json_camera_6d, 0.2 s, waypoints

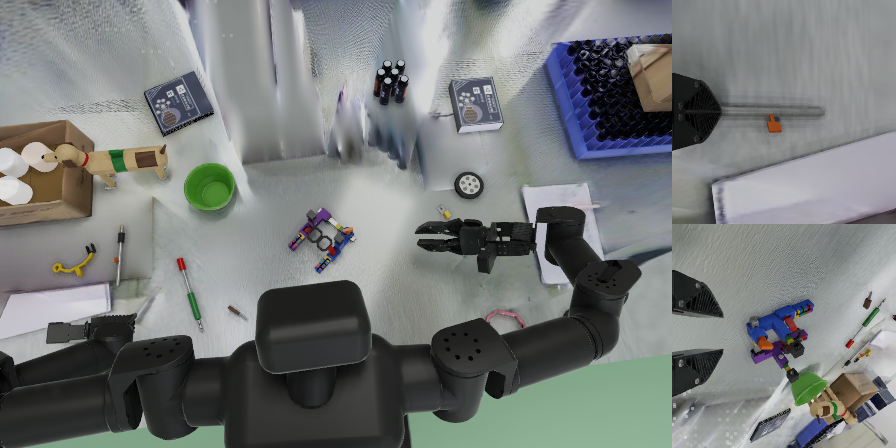R 226 29 1127, -87 0 49, -23 -88 -41, 30. L -626 309 1154, -48 30 82, -9 -95 30, 0. Camera 1224, -1 -30 -96
{"right": {"position": [0.226, 0.029, 1.127], "rotation": [-0.428, 0.469, -0.773, -0.230, -0.883, -0.409], "gripper": 0.030}, "left": {"position": [-0.626, 0.309, 1.154], "rotation": [-0.872, -0.070, -0.484, -0.089, -0.951, 0.297], "gripper": 0.000}}

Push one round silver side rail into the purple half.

{"right": {"position": [0.226, 0.028, 1.127], "rotation": [-0.428, 0.469, -0.773, -0.229, -0.883, -0.409], "gripper": 0.031}, "left": {"position": [-0.624, 0.318, 1.156], "rotation": [-0.876, -0.073, -0.477, -0.084, -0.950, 0.300], "gripper": 0.000}}
